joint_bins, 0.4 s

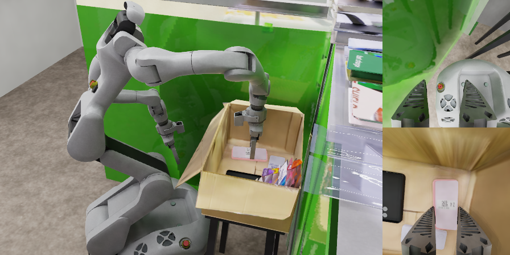R joints 54 -27 -138 -90 5 13 48, 496 -128 -25, 1 0 -100, 36 93 1, 71. L joints 93 -2 2 -124 1 66 2, 199 211 -258, 26 0 -97, 0 -100 0, 119. Base. Camera -104 -1378 1037, 20 80 -56, 97 -24 0

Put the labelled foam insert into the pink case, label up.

129 126 126 125 126 127 128 153 128 128 128 128 128 128 128 252 128 128 128
